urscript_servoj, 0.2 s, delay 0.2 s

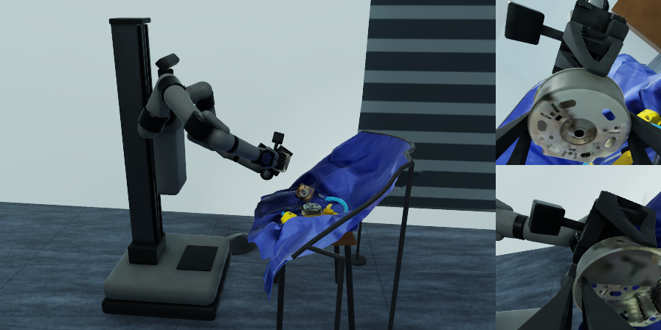R joints -62 44 -81 -94 65 -7 -46, 400 42 204, -9 95 -30, 97 1 -25, 7. L joints -8 22 -17 -67 28 -83 -72, 434 63 185, 8 -95 30, -55 -29 -78, 77. Camera 476 -1755 830, -9 94 -34, 100 10 0
servoj([-1.0740, 0.7750, -1.4187, -1.6444, 1.1265, -0.1148, -0.8048]) # right
rq_move(235) # right
servoj([-0.1427, 0.3837, -0.3050, -1.1743, 0.4949, -1.4453, -1.2509]) # left
rq_move(38) # left

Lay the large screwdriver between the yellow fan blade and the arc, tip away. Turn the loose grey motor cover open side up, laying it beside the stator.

rq_move(255) # right
servoj([-0.1491, 0.3761, -0.3127, -1.1520, 0.5239, -1.4639, -1.2733]) # left
rq_move(1) # left
